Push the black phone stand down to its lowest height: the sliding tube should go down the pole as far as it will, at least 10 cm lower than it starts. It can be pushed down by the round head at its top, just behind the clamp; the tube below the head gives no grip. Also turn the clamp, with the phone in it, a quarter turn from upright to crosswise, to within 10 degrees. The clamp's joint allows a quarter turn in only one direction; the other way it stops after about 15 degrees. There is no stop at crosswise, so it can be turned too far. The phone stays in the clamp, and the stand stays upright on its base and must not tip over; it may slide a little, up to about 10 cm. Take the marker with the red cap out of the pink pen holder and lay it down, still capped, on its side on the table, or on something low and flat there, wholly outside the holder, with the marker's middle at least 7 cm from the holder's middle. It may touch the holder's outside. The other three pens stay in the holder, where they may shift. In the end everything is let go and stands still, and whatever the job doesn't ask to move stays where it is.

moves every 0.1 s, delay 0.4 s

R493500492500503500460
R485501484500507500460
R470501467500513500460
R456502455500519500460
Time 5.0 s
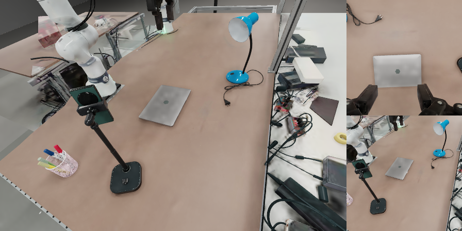C547 R488548403501600499458500409064e379490453

R444502445500523500462
R436501442500526500474
R433500441500527500486
R433500442499527500500
R435501443499527500500
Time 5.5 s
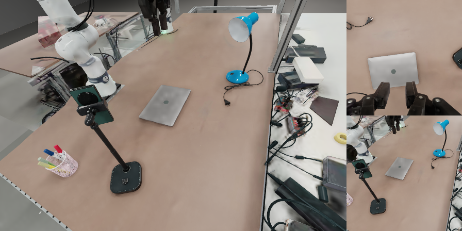C547 R480549391500600500445500416015e377490452

R437502444499528500500
R438502444499528500500
R439502442499528500500
R443502444499526500500
R448501444499525500500
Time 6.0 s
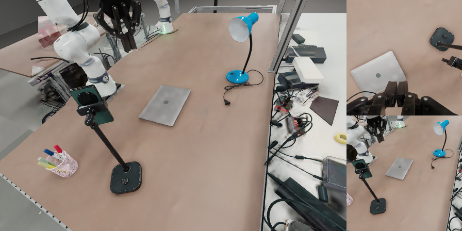C547 R456550366500600501420500440000e372489450

R459501450499521501500
R468500455499519501500
R481499465499514501500
R489498473499511500500
R497497483499507499500
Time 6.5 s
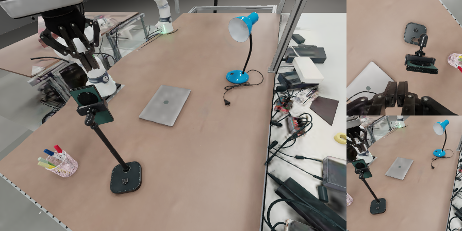C547 R430551345500600501405500470000e370490447

R502497490500505499500
R504496494500504498500
R505496496500503498500
R504497496500503498500
R504497497
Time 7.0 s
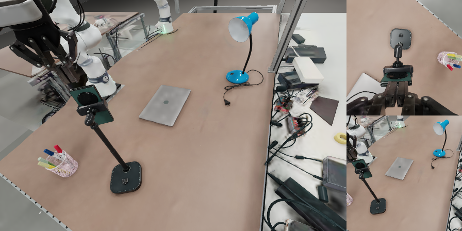C547 R425552338498600500402498479000e372490444

R504497497
R504497497
R504497497
R504497497
R503498496
R502499496
R501500497
hold
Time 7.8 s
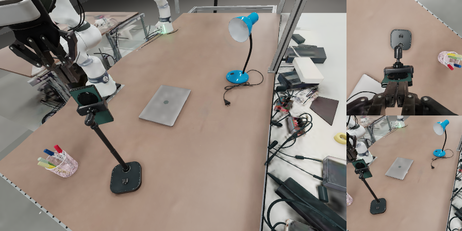C547 R426551338499600500402499480000e372490444

hold
hold
hold
hold
hold
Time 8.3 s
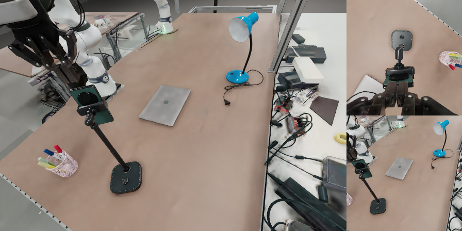C547 R426551337500600500402500481000e373491443

R502509492
R504517485
R506531473500499500500
R508542464
R506547467500496501500
R504547473500496502500
R502540484500496502500
R501533493500496501500
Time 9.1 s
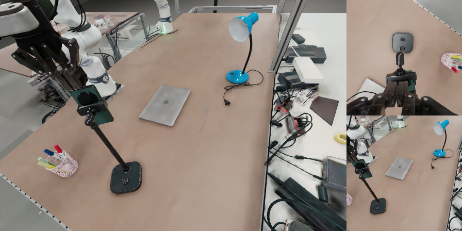C547 R428557331502600500401502484000e376492440

R500530499500496499500
R499531503500496499500
R497537504501496498500
R497545505501496499500
R497554504501496499500
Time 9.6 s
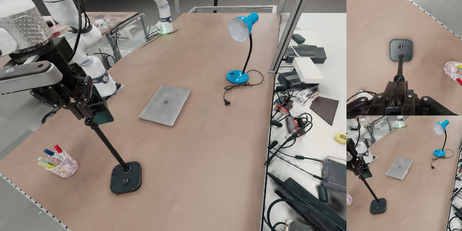C547 R430573323499600500401499484000e383495434

R497560504501496500500
R497561504501496500500
R497559504501496501500
R497550504501496501500
R497541505501496501500
